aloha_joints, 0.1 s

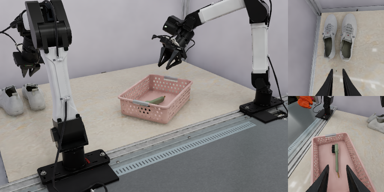R joints 35 99 75 -42 -49 -66, 248 -75 175, -21 78 -60, 94 32 9, 39. L joints 0 104 89 -46 -8 -3, 453 422 166, 48 14 -87, 11 -99 -10, 21. Camera -721 591 555, 79 -46 -40, -51 -86 0
[-0.004, 1.813, 1.551, -0.800, -0.145, -0.052, 0.22, 0.604, 1.724, 1.313, -0.725, -0.860, -1.153, 0.40]

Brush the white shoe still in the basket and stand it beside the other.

done
